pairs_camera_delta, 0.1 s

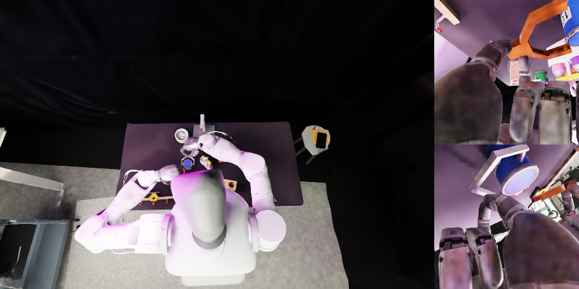R -201 74 1253, -34 64 69, 76 61 -20, 0, tips -34 -91 188, -33 -99 190, -24 -81 96, -2 -80 90, 17 -88 80. L -219 210 1179, 30 32 90, 77 -63 -4, 17, tips -40 83 185, -40 115 191, -24 86 93, -4 87 86, 15 92 76. Camera 1267, 2 -36 -93

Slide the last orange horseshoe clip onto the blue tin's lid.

R: position x=+0 y=+0 z=+0 thumb thumb_x=+0 thumb_y=+0 thumb_z=+0 index index_x=+0 index_y=+0 index_z=+0 ring ring_x=+0 ring_y=+0 ring_z=+0 little little_x=+0 little_y=+0 little_z=+0 | L: position x=+16 y=-3 z=+1 rotation rx=+1.1 ry=-4.0 rz=+8.2 grip=-17 thumb thumb_x=+0 thumb_y=+0 thumb_z=+0 ring ring_x=+0 ring_y=+0 ring_z=+0
